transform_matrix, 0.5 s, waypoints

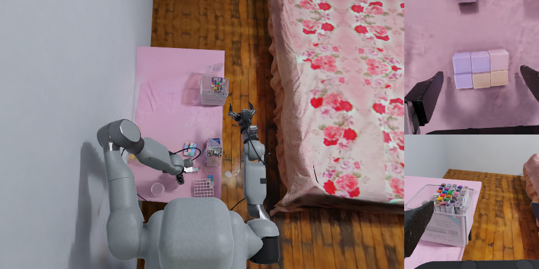R 665 -219 261, 96 13 -25, 14 -99 0, 100. L 312 104 23, 0 0 -100, -96 -27 0, 80. Camera 56 -6 1448, 34 -1 -94, 1 -100 2
right matrix: 0.251 0.140 0.958 0.665 0.038 -0.990 0.135 -0.219 0.967 0.002 -0.254 0.261; gripper: 0.100
left matrix: 0.272 -0.962 0.004 0.312 -0.962 -0.272 0.001 0.104 0.000 -0.004 -1.000 0.023; gripper: 0.080

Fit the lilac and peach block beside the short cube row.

left matrix: 0.269 -0.963 -0.004 0.312 -0.963 -0.269 0.003 0.104 -0.004 0.003 -1.000 0.014; gripper: 0.081
